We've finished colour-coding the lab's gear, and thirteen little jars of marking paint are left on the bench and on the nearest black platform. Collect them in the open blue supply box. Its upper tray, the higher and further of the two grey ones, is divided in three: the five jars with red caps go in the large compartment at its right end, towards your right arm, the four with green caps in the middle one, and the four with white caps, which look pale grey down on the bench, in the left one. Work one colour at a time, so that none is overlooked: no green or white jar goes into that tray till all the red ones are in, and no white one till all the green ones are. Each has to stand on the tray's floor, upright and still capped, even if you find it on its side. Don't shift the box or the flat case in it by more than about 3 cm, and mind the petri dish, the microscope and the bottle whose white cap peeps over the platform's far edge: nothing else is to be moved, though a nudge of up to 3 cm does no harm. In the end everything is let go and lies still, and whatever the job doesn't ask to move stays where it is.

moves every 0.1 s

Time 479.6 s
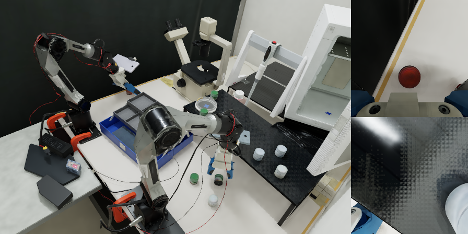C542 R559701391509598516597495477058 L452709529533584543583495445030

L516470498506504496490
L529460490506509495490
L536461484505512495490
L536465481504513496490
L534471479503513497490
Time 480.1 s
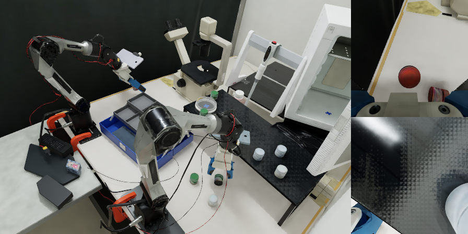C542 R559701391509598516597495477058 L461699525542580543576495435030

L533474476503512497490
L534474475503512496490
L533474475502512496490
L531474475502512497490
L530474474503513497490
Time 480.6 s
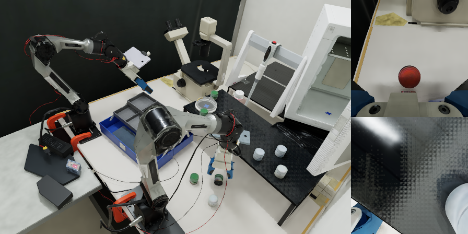C542 R559701391509598516597495477058 L475691515551578536563494423030

L530476472502513497490
L529477471502512497490
L529477469502512497490
L528479468501512498490
L526481467501512498490
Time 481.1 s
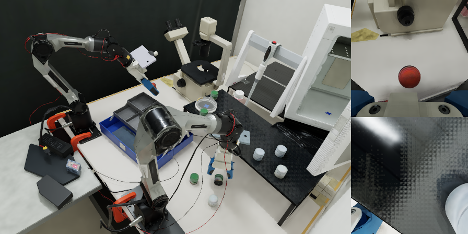C542 R559701391509598516597495477058 L488682501561575527546494411030

L525481466501512498490
L523481466501512498490
L522483464501512499490
L521484462501512499490
L519485461500512499490
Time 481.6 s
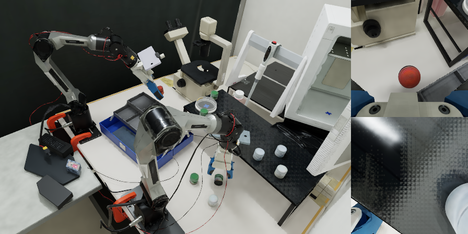C542 R559701391509598516597495477058 L496676488565574517531495405030

L517487461500512500490
L516488459500512500490
L515489457500512500490
L513490456500512501490
L512491456500512501490
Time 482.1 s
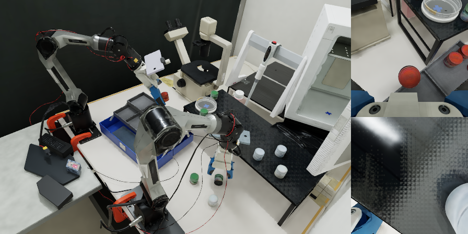C542 R559701391509598516597495477058 L503673470566575505512496401030

L511491456500511501490
L510492456500511501490
L510493454500511501490
L509494456500511501490
L509496456501511502490
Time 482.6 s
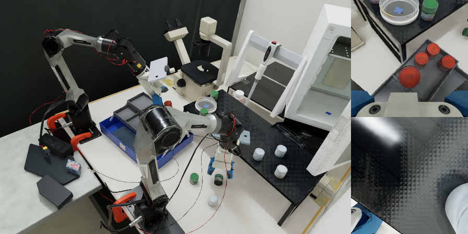C542 R559701391509598516597495477058 L507672453564576495496497400030

L509499456501510502490
L508500457501510502490
L506509470501506504490
L504515483502503505490
L502517491502501505490
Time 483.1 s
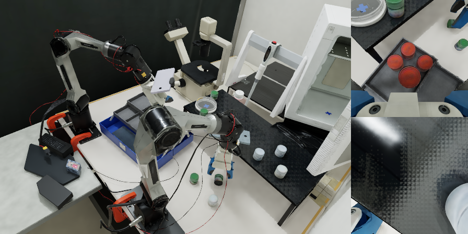C542 R559701391509598516597495477058 L510676440559580490486498401030

L501510495501501503490
L501506497501501502490
L501506498501501502490
L502506499
L501503499
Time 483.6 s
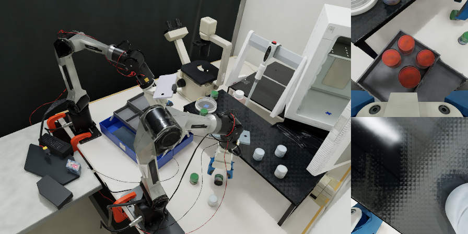C542 R559701391509598516597495477058 L510681439555583490485498401030

L501502499501500501490
L501504499
L501504499501500501490
L501504498501501501490
L501505498501500502490
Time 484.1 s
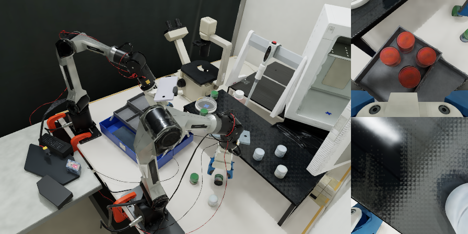C542 R559701391509598516597495477058 L510684439553584491485498401030

L501502498
L501499499
L500498499
L500498499
L500498499
L500498499
L500498499
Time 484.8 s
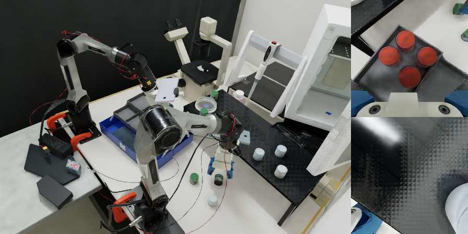C542 R559701391509598516597495477058 L510685439552585491485499401030

L500498499
L500498499
hold
hold
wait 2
L500499500500501499514
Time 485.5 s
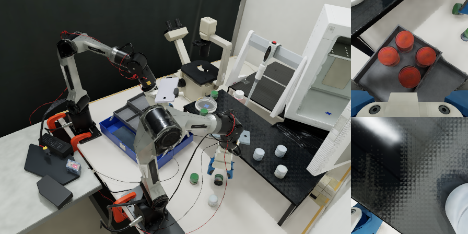C542 R559701391509598516597495477058 L510685439552585491485499401031

L500499500500500499511
L500499500500500499508
hold
hold
hold
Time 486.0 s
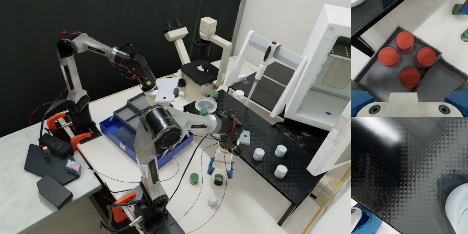C542 R559701391509598516597495477058 L510684439552585491485499401040

L500492500499500498500
L500484501499500496500
L496477508497497495500
L492473514495493495500
L486481525493487498500
